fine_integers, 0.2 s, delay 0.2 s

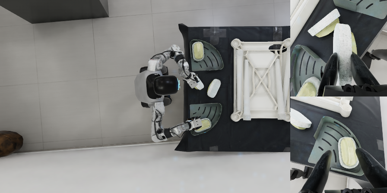R 264 -265 124, 74 5 -67, 21 -97 15, 52. L 270 16 88, 52 -38 -76, -81 -51 -29, 22. Camera -5 -26 1987, -4 -2 -100, 99 -9 -4
26447,-26501,12393,27976,3912,12440,5192,27012,1571,8826,24691,-15203,10549,2180

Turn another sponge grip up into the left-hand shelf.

30202,-16573,11530,26386,9484,12593,5112,30291,5908,10694,27300,-6578,11207,0
